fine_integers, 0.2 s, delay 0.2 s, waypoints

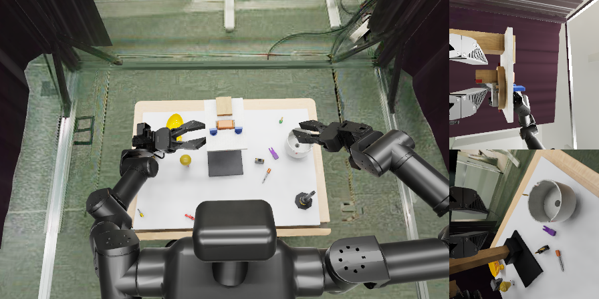R 454 -261 253, 48 54 -69, -72 69 4, 31. L 441 67 274, 4 -93 36, -100 -4 0, 41. Camera 3 16 1334, 34 -1 -94, -2 -100 1
45409,-26139,25322,-9128,22005,4401,3143,44119,6747,27389,9597,-9239,13989,4088

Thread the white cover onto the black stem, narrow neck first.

47309,-29541,21557,-10654,21457,4875,3182,44011,6734,26974,9763,-9371,13941,4166
